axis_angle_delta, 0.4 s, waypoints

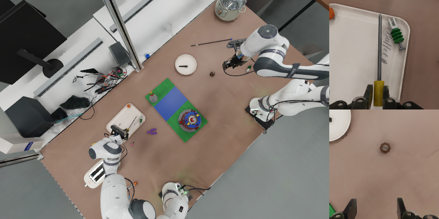R 411 -384 330, 0 -2 -100, -53 -85 2, 56. L 605 454 80, 7 -47 -88, -95 -29 8, 14. Camera 409 205 1181, 10 -9 -99, -68 -74 0

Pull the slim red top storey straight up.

right position: -2.7 7.7 -2.2; rotation: -0.21 0.00 0.98 42.8; gripper: 5.6
left position: -10.5 -7.9 2.8; rotation: -0.11 0.92 -0.37 16.5; gripper: 0.0
